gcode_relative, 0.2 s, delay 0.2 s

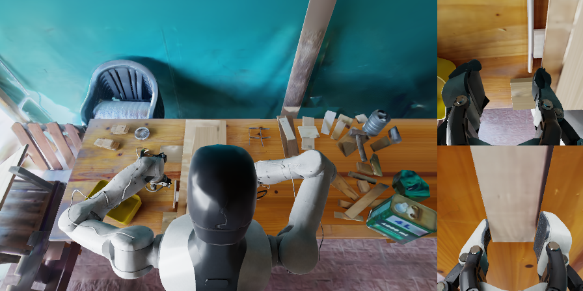R 348 -170 20, 0 -4 -100, 100 -2 0, 55. L 367 256 123, 13 -3 -99, -6 -100 2, 54. Camera -157 3 1263, 55 -2 -83, -1 -100 1

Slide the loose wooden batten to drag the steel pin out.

T1 G91 G1 X0.7 Y4.4 Z0.2 A0.0 B0.0 C0.0 S39.3
T2 G91 G1 X-2.1 Y-2.4 Z-3.8 A0.4 B0.9 C0.8 S53.9
